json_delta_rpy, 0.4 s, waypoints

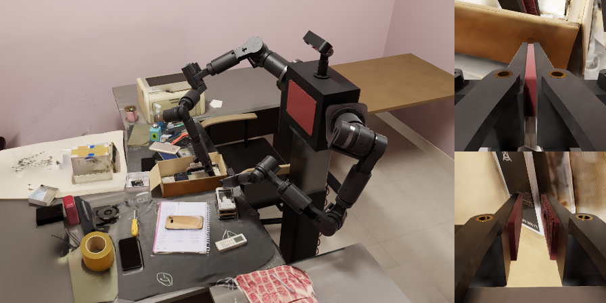R 380 -109 43, -29 20 -94, -29 -95 -11, 17. L 362 -40 62, 13 -77 -62, -99 -16 -1, 0. Camera 869 1408 1282, -29 -77 -56, -94 35 0

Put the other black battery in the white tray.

{"right": {"position": {"x": -0.9, "y": 4.3, "z": 0.5}, "rotation": {"roll": 6.6, "pitch": 3.1, "yaw": 15.4}, "grip": 0.19}, "left": {"position": {"x": 0.0, "y": -0.1, "z": 0.0}}}
